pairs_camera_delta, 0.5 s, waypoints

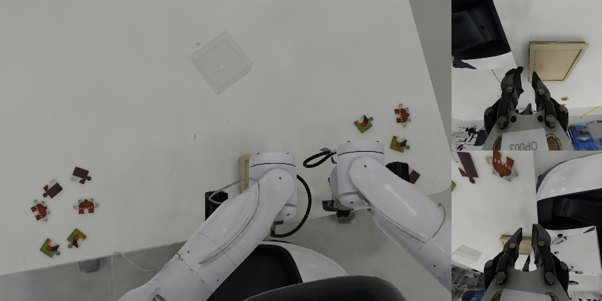R 219 91 1353, 0 21 98, 2 98 -21, 19. L 82 113 1352, 2 23 97, -3 -97 23, 16. Camera 1392, 0 -24 -97

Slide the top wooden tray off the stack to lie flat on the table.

R: position x=+0 y=+0 z=+1 grip=-1 | L: position x=-1 y=-1 z=+4 rotation rx=-0.7 ry=-0.7 rz=+0.7
